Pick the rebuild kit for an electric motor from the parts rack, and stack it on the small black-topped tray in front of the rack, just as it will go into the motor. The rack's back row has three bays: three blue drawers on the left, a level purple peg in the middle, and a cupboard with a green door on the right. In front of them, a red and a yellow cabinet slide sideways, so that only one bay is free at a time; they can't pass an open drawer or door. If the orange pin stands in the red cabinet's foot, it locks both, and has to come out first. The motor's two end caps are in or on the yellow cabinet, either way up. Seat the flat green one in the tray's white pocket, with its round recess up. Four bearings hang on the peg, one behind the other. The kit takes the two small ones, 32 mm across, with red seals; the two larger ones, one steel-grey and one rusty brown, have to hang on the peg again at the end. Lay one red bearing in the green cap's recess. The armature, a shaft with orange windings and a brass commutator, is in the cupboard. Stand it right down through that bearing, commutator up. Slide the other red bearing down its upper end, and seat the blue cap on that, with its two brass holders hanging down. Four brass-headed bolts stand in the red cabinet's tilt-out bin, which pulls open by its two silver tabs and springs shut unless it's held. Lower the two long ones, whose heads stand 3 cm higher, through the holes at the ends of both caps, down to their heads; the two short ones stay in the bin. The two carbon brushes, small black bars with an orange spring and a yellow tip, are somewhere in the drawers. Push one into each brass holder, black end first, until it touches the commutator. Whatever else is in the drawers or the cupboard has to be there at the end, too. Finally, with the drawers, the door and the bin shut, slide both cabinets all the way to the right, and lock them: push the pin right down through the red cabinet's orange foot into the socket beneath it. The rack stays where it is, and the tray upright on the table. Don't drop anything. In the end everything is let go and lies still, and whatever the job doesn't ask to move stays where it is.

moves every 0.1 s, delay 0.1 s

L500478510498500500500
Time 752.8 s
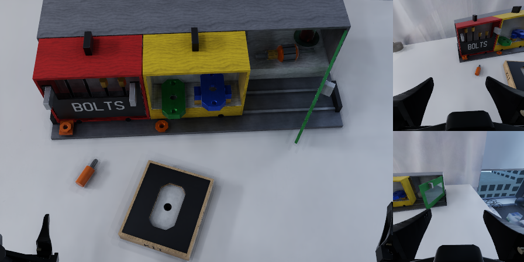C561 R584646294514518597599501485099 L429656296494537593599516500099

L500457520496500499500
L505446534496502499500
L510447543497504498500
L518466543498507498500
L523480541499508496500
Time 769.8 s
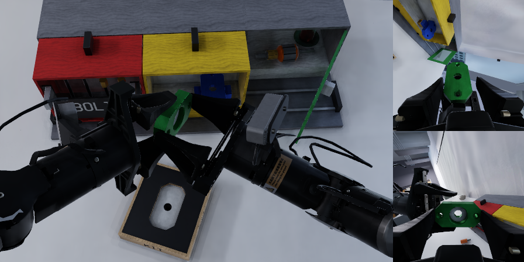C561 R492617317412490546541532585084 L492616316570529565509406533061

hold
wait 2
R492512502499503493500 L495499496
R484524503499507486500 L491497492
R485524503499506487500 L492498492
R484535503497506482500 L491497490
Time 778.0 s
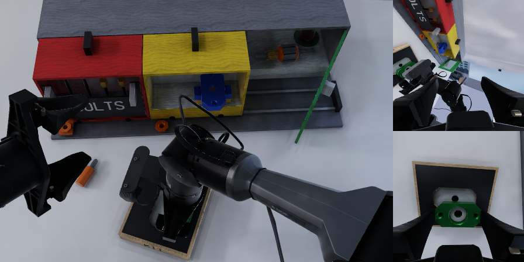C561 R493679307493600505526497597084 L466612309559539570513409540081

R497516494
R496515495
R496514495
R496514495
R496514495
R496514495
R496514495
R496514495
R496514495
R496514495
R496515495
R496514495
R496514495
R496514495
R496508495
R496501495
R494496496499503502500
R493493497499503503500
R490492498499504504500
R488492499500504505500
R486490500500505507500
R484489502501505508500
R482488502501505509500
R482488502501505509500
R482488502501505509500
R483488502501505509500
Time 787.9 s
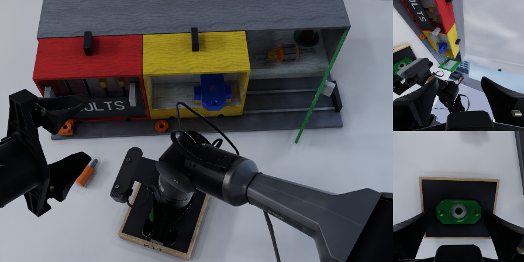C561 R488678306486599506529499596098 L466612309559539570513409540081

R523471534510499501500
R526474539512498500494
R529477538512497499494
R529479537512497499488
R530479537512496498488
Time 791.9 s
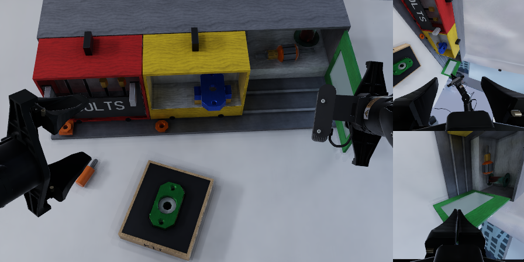C561 R568657343503583556510444582000 L466612309559539570513409540081

R507491502503500500500
R505491502504500501500
R504491502504500501500
R503491502504500501500
R503491502503500500500
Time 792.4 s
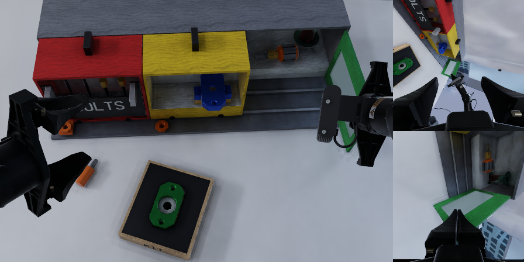C561 R569657343502583556509444582000 L466612309559539570513409540081

R503491502503501500500
R502492502503501500500
R501494502
R501496502
R501498502
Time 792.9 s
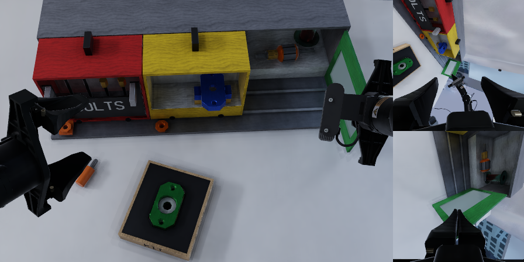C561 R569655343502581558511442581000 L466612309559539570513409540081

hold
hold
hold
R493490497501499500500
R486482493502498500500
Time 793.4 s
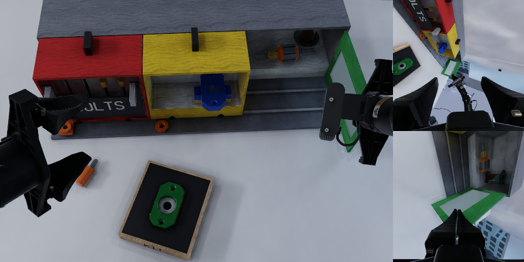C561 R569654343503581559511441580000 L466612309559539570513409540081

R480487505504495501506
R475498519506492502506
R474506530507490503506
R473513536509489503508
R474516537510490503508
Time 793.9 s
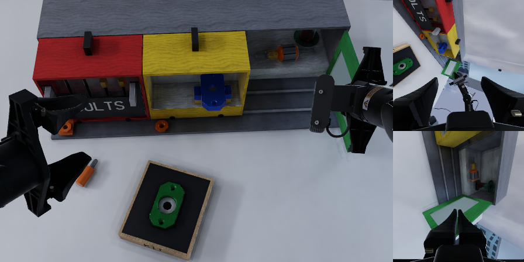C561 R562652351495574567505434575005 L466612309559539570513409540081

R476517537511491503505
R480519538513493502508
R483520539515493502507
R488515526510496502500
R492510512505497501500
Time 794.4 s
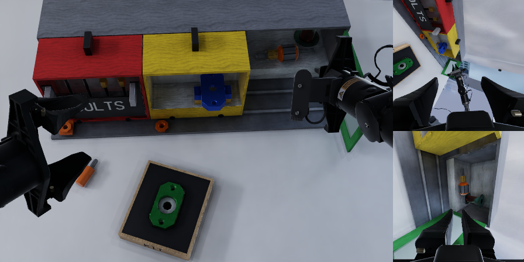C561 R555658366486561578500421561016 L466612309559539570513409540081

R496507502
R498506499
R498507498
R498508498
R498507498
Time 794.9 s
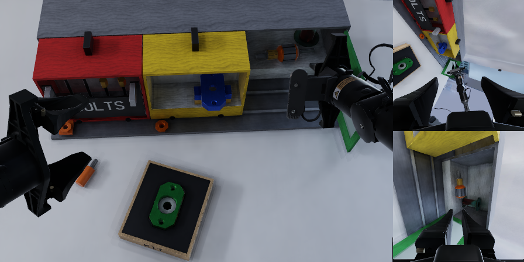C561 R555659367485560579499420560016 L466612309559539570513409540081

R498505498
R499502499
hold
hold
hold
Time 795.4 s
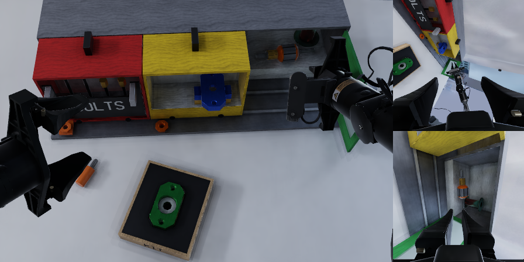C561 R555660366485560578499421561016 L466612309559539570513409540081

R496503508504500500500
R493506516508500499500
R498512525513503496500
R504514529515506494500
R507511523512506495500
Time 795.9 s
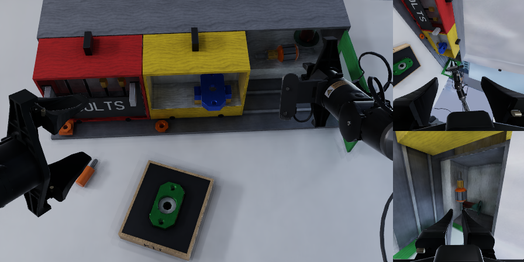C561 R553664373488552585498415552016 L466612309559539570513409540081

R507507520510504496500
R506504518508502497500
R505502518507501498500
R505500517507500498500
R505499515506500498500
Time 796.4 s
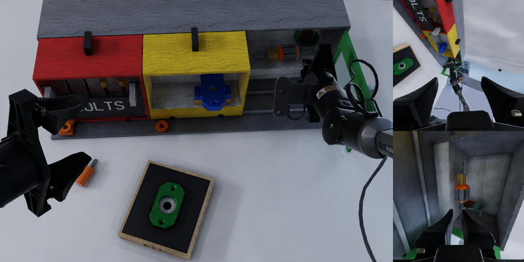C561 R555669379494544589496410544016 L466612309559539570513409540081

R505498513506500499500
R505498512505500499500
R505497511505501499500
R505497512504501499500
R505497510504501500500
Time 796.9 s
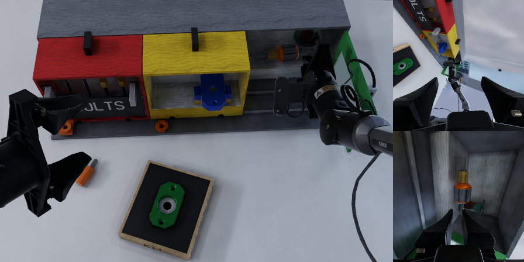C561 R556671383495540592494408539016 L466612309559539570513409540081

R505496508503500500500
R505495505
R503494504
R502494504
R502494504
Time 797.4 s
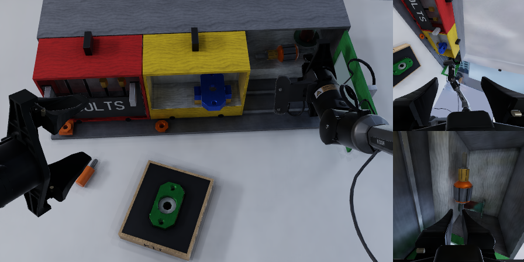C561 R557672384495539592493408538016 L466612309559539570513409540081

R502494504
R502495503
R501497502
hold
hold
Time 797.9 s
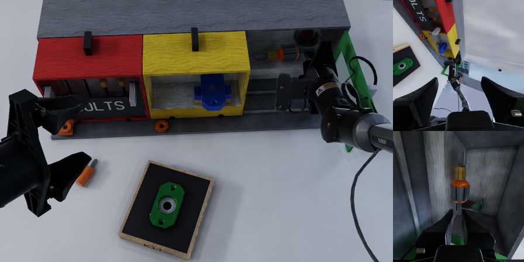C561 R557670385495538593494407537016 L466612309559539570513409540081

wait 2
R500500502
R501501505501501500500
R500503508
R500506509
R500506509
R501506508
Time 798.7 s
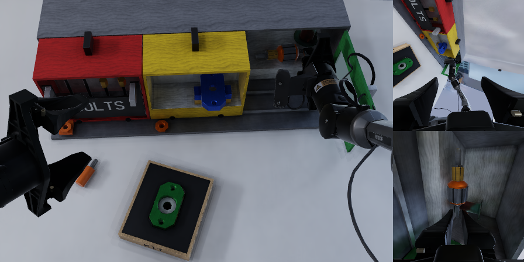C561 R557670388495536593494407536016 L466612309559539570513409540081

R501506508
R501507507
R500507506
R500506503498500499493
R500505501498500499493
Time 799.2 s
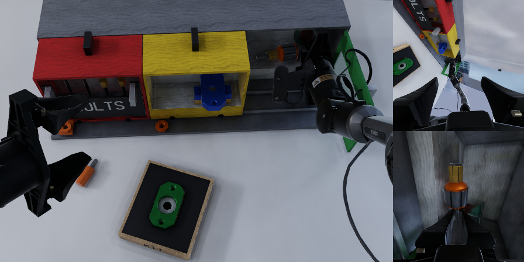C561 R557671391495535594494406535012 L466612309559539570513409540081

R501505499498500499491
R501503500498500500492
R500502500498500500492
R500503499498500500495
R501503499499500500495
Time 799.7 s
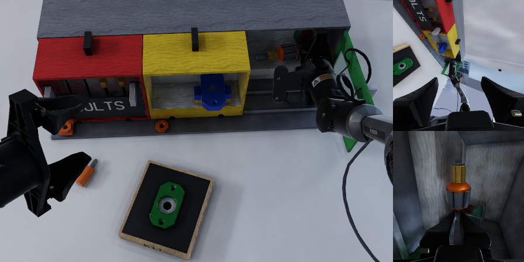C561 R557672391495536593493407536009 L466612309559539570513409540081

R500502499
R500502499
R501502499
R500502499
R500502499
R500502499
R500502499
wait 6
R501498493 L506505505505502506500
R501496487 L511510510510504511500
R501496479 L514515514515505514494
R501496474 L514518515516505516494
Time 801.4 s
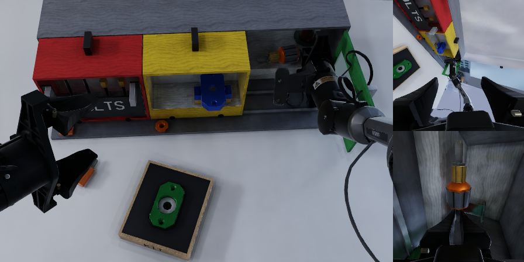C561 R558672388495538593494407537009 L470613311560537571521407531078

R500496471 L514517513517504517488
R498495470 L515515510517504516488
R494490465497500502492 L513512507516503515488
R491482463493501505492 L511510505514503513488
R490475462491502507492 L510509504513502512492
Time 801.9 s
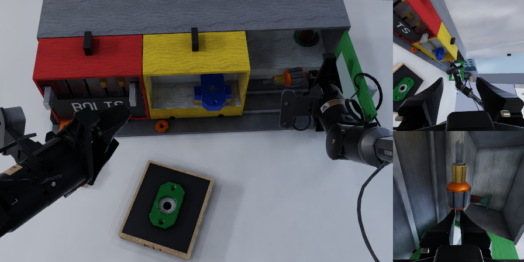C561 R559674372496546589495411546009 L476619314558533574540409509056

R492473478496502506492 L505506503509501509500
R490474479497501507492 L505506502509501508490
R486474474496500508492 L507506500510502510494
R484474467494500509492 L509507499512502511495
R474476470494499511493 L511508498514502513488
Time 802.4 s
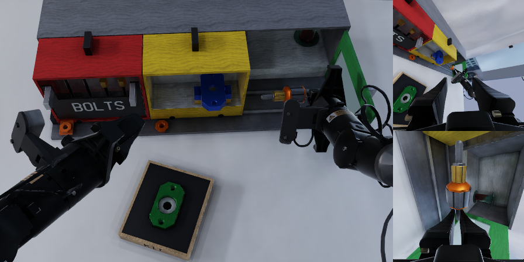C561 R555669358493559581504419559009 L480621314557530576550413497045

R467477475495498513492 L512508496516502515494
R460478483496498515493 L511506494517502516492
R457478488497498516493 L508506493517501515494
R465480495500499512492 L504505495513500511500
R464476498501499513492 L504503495511501509500
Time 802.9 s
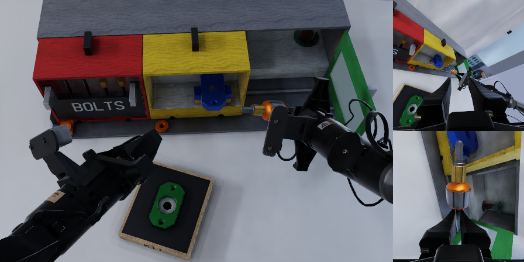C561 R541667348479566572516430569009 L485624312555524580564426478032

R460473498501498514492 L505501494512502510500
R455471497500498516492 L506502492513502511500
R466474499501498512492 L504501495510501508500
R468473495500498513492 L503500494511501508500
R466470491498497514492 L504500492512502508500
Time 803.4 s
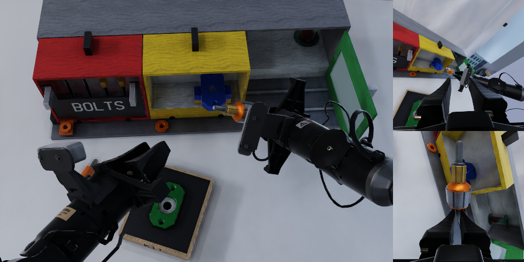C561 R528664345468566568524437574009 L487624309555520581570436468031

R464467488498497516492 L505500490513502509500
R464465482497496516493 L503500493510501507500
R466464477497496515492 L501499497506500505500
R467463474496495515492 L499499499503500502500
R476469483499496511492
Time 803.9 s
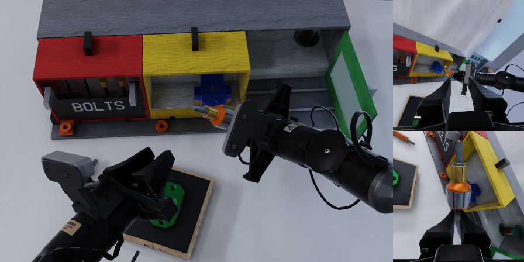C561 R516657336452565559532450581009 L488624307555516582574445461031

R479470480499497510492
R479468476498497511492
R479467472497497512492
R483473476498496509492
R485477478499497507493
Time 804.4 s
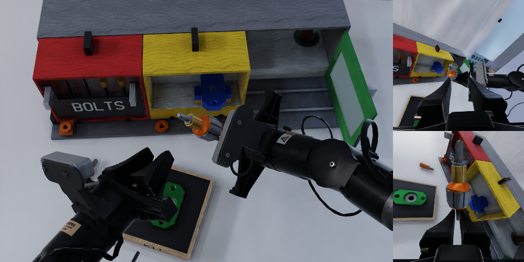C561 R509650325441563551533461586009 L488625307555516582574446461031

R487479480499498506492
R489480483499498506493
R490481485500498505492
R491481488501498505492
R492482491502499505492
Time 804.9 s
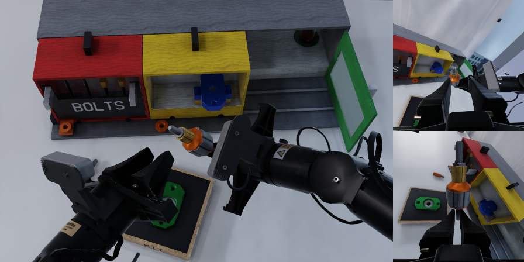C561 R506647318437563546533468589009 L488624307555515582574446460031

R493482492502499504492
R493483493502499504492
R493483493502499504492
R493482494503499504492
R494483496503500504493
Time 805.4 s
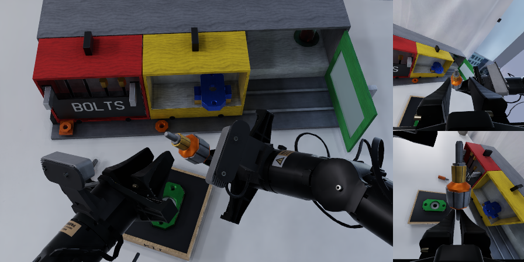C561 R504646315435563544533471590009 L488624307555515582574446460031

R495485499504500503492
R496486500504500503493
R497486501504500502492
R497485502505500502492
R496485502505500503493
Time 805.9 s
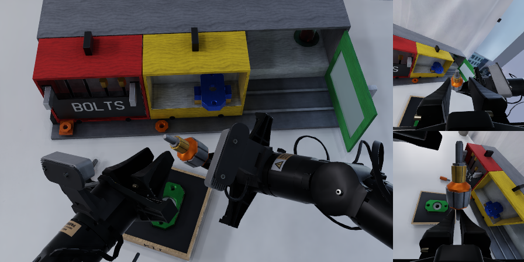C561 R504646313435563543533472590009 L488624307555515582574446460031

R496486503504500503492
R497489504504500502493
R498492504503500502493
R499495503
R499497501
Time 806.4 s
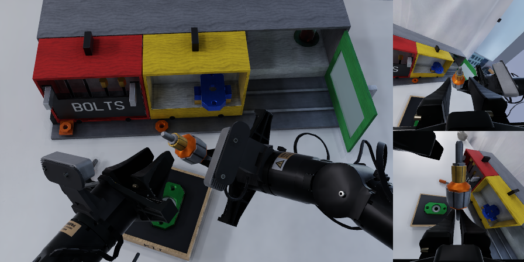C561 R503643314433560545533469589009 L488624307555515582574446460031

R500499501
hold
hold
hold
hold
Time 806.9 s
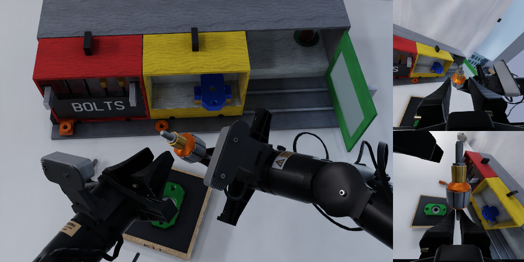C561 R503642314433559545533469589009 L488624307555515582574446460031

L503503502502500505500
L506505504504500509500
L508504508503500508500
L509501511502500504500
L509498512
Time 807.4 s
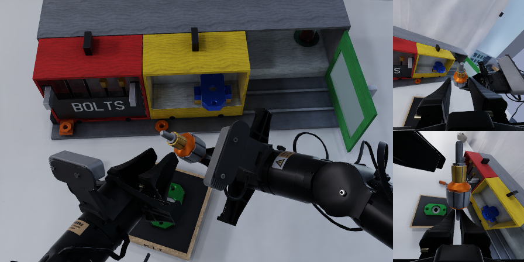C561 R503642314433559545533469589009 L490627309553517583579454459031

L507498509
L507500507
L506499507
L507499508
L507499508
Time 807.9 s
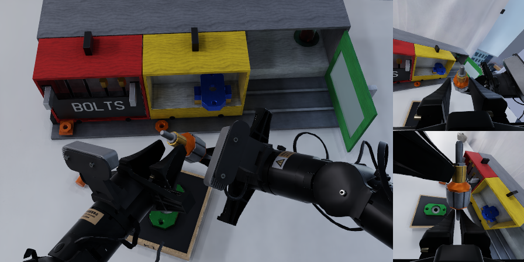C561 R503642314433559545533469589009 L493628312553518583579455459031

L507499508
L505498506
L503498504500500499491
L502498502500500499491
L501498502500500499483
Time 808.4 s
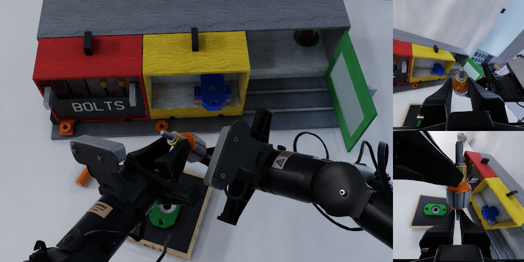C561 R503642314433559545533469589009 L494628314554518582579455458023

L500498502500500499485
L500499502499499500487
L500499502499499500491
L500499501500499500491
L500499501500500500491
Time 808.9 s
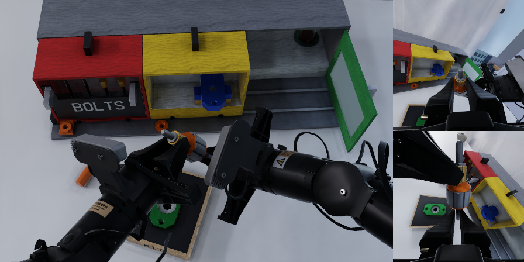C561 R503642314433559545533469589009 L494628314554518582579454458020

hold
hold
hold
hold
R499500499500500499514
R499500499500500499511
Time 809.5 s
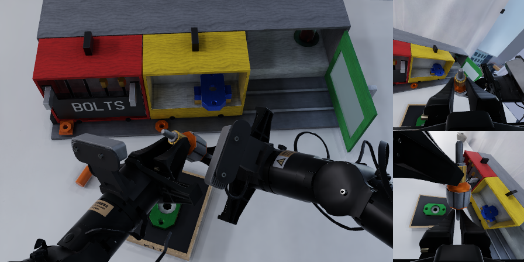C561 R503642314433559545534469589011 L494628314554518582579454459020

R500501499500500500507
R501503499 L500497499
R501504499 L500497499
R502504499 L500497499
R502504499 L500497499
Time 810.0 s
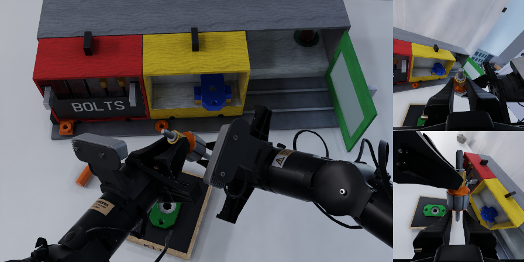C561 R502641314433558546534469589019 L494629314553519582579454459020

R501503499 L500497499
R501502499 L500497499
L500497499
L500498500
L500498500
L500498500
L500498500
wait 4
R510492493
R520483487
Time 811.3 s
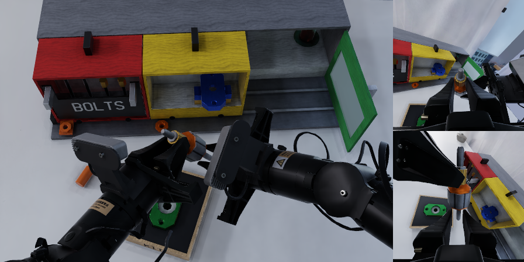C561 R503641314433558546534469589019 L494629314554519582579454459020

R531485496498503498500
R537493509496506495500
R539499518495508494500
R528499515496506495500
R526497518496506496500
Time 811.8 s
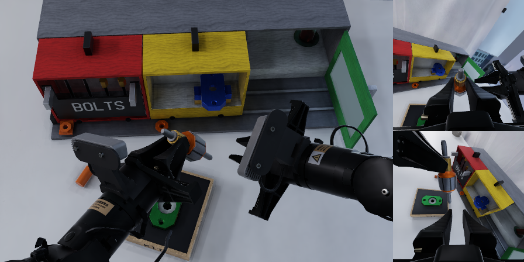C561 R517637316439563548538470587019 L494629314553519582579454459020

R528496524496508496500
R532497529495509496500
R524501523495507497500
R524503523495506497495
R526503526495507498494
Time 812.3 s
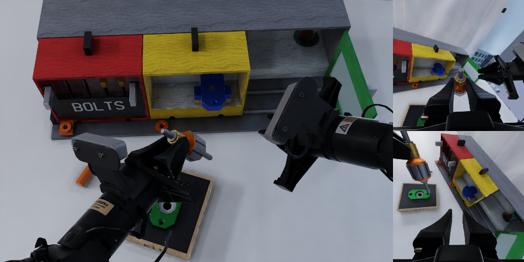C561 R527635325446567551546472584017 L494629314553519582579454459020

R531502531494508497500
R524502524495506498500
R525503523495505498500
R528504524495506499500
R533503528495507499500
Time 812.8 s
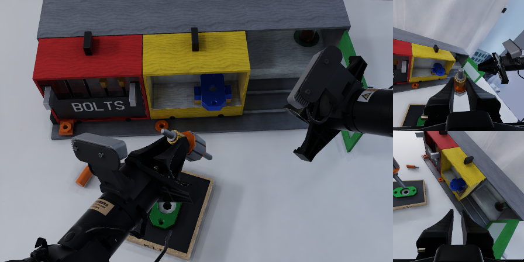C561 R538635335453571553555476580014 L494629314553519582579454459020

R525503521496505500500
R526503520496505500494
R529503521495506501494
R534502525495507502500
R526502519495505502500
